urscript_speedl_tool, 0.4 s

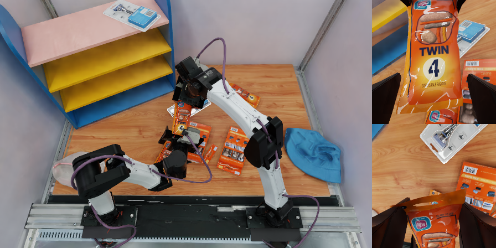R -20 770 556, -21 84 50, 93 33 -15, 63. L -43 812 450, 6 2 100, 93 36 -7, 90. Camera 965, -2 86 51, 100 2 0

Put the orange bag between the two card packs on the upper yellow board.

speedl(in_tool([0.003, -0.001, 0.001, 0.01, 0.01, 0.00]), a=5) # right
rq_move(192) # right
speedl(in_tool([0.001, -0.001, 0.000, 0.01, 0.00, 0.00]), a=5) # left
rq_move(118) # left
